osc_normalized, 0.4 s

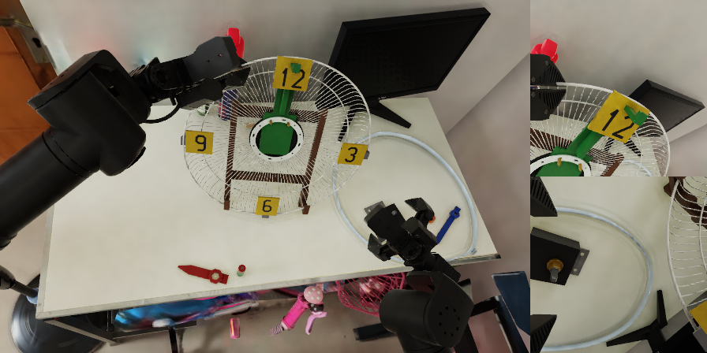R 420 -477 104, 61 -22 -76, 47 -67 57, 108. L 663 -116 364, 62 -63 -47, -76 -32 -57, 3. Camera 158 -11 893, 44 -20 -87, -15 -98 14

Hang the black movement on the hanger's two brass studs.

[0.012, -0.140, -0.110, 0.316, 0.216, -0.203, -0.99, 0.000, 0.000, 0.000, 0.000, 0.000, 0.000, 1.00]
